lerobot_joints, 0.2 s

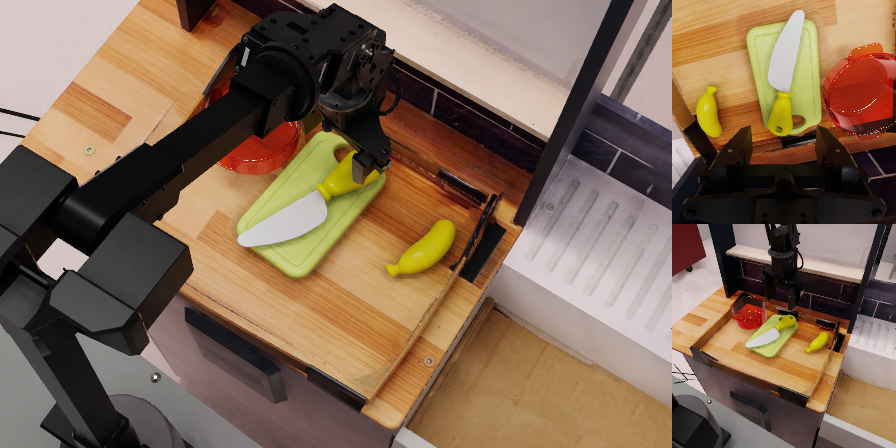R joints 4 6 24 3 59 13, 292 28 94, 1 0 -100, 18 98 1, 56. Camera 6 -180 839, 29 21 -93, 59 -80 0
{"j1.pos": 4.0, "j2.pos": 5.9, "j3.pos": 24.2, "j4.pos": 3.0, "j5.pos": 58.9, "j6.pos": 12.7, "grip.pos": 99}

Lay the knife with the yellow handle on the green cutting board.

{"j1.pos": 3.8, "j2.pos": 5.4, "j3.pos": 24.0, "j4.pos": 2.7, "j5.pos": 59.6, "j6.pos": 13.0, "grip.pos": 100}
